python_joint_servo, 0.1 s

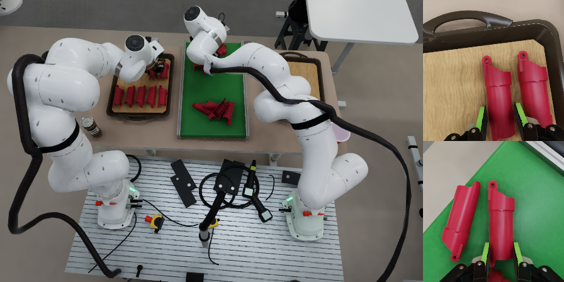R joints 33 54 10 -49 -31 106 95, 679 15 53, 24 -23 -94, -73 -69 -2, 36. L joints 16 9 -26 -136 27 164 -33, 578 307 37, 33 2 -94, 3 -100 -1, 43. Camera -274 3 1085, 42 0 -91, 4 -100 1
right.servo_j([0.580, 0.939, 0.179, -0.861, -0.540, 1.843, 1.666])
right.gripper.move(0.036)
left.servo_j([0.284, 0.159, -0.454, -2.376, 0.472, 2.854, -0.582])
left.gripper.move(0.043)

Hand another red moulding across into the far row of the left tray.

right.servo_j([0.580, 0.904, 0.188, -0.866, -0.539, 1.816, 1.645])
right.gripper.move(0.000)
left.servo_j([0.284, 0.159, -0.453, -2.376, 0.472, 2.854, -0.581])
left.gripper.move(0.044)
